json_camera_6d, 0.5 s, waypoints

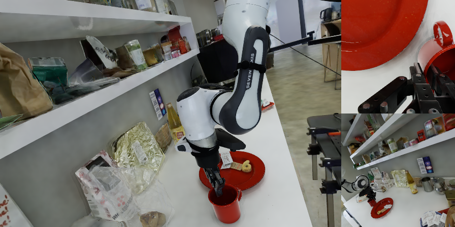R 154 252 621, 31 90 30, 23 23 -94, 11. Camera 525, -31 -90 -29
{"arm": {"position": [0.154, 0.252, 0.621], "rotation": [0.922, -0.361, 0.141, 0.234, 0.230, -0.944], "gripper": 0.011}}

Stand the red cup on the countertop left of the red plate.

{"arm": {"position": [0.150, 0.254, 0.621], "rotation": [0.917, -0.363, 0.166, 0.258, 0.222, -0.940], "gripper": 0.000}}
